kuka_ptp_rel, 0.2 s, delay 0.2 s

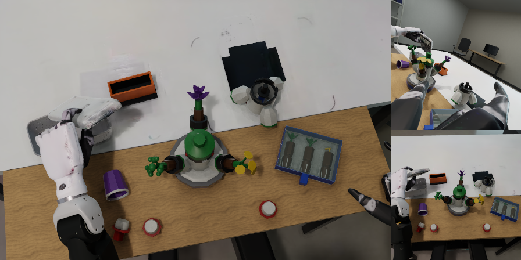R joints 16 -37 -8 -43 25 14 -18, 341 -283 220, 67 74 5, 69 -65 33, 92, tips 1 72 171, 2 176 175, -12 94 122, -29 102 125, -46 105 121. L joints -25 2 14 -14 67 10 -19, 540 237 190, 78 -34 -53, 62 30 72, 21, tips -2 108 157, -3 155 162, 11 110 106, 31 106 108, 49 108 108. Camera 181 63 1005, 34 -5 -94, -15 -99 0

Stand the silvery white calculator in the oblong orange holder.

L: PTP_REL {A1 -6.54, A2 0.69, A3 2.06, A4 3.94, A5 -1.27, A6 3.81, A7 -8.38}
L: GRIP(0.0)
